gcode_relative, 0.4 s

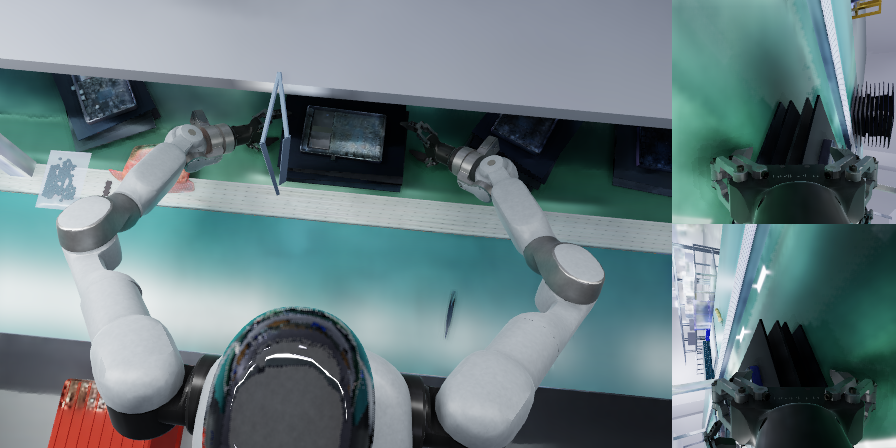R 690 -166 24, 55 68 -48, -30 -38 -88, 101. L 690 161 23, 55 -69 -48, 30 -37 88, 101. Camera 13 -27 1228, 32 2 -95, 10 -100 1

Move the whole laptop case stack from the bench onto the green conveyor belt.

T1 G91 G1 X-25.9 Y-27.3 Z39.8 A0.0 B0.0 C0.0 S101.7
T2 G91 G1 X-25.4 Y27.3 Z40.3 A0.0 B0.0 C0.0 S101.7
